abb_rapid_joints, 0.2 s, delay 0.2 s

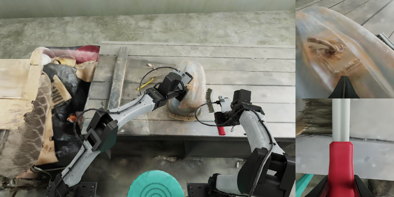R joints -15 81 59 -48 -7 -20, 302 -373 108, 34 3 -94, 9 -100 0, 26. L joints -49 139 125 -11 -1 0, 457 -209 177, 61 -67 -43, -74 -67 -1, 0. Camera -83 -7 846, 57 -2 -82, 0 -100 2
T_ROB_R: MoveAbsJ [-15.5,81.5,58.8,-48.4,-7.0,-19.9], vmax, fine, tool0;
T_ROB_R: g_MoveTo 25.9;
T_ROB_L: MoveAbsJ [-48.8,139.5,124.7,-10.8,-0.9,0.0], vmax, fine, tool0;
T_ROB_L: g_MoveTo 0.0;

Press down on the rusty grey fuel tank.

T_ROB_R: MoveAbsJ [-15.6,81.3,59.2,-48.4,-7.3,-19.9], vmax, fine, tool0;
T_ROB_R: g_MoveTo 0.0;
T_ROB_L: MoveAbsJ [-48.9,140.3,125.4,-10.6,-0.3,0.3], vmax, fine, tool0;
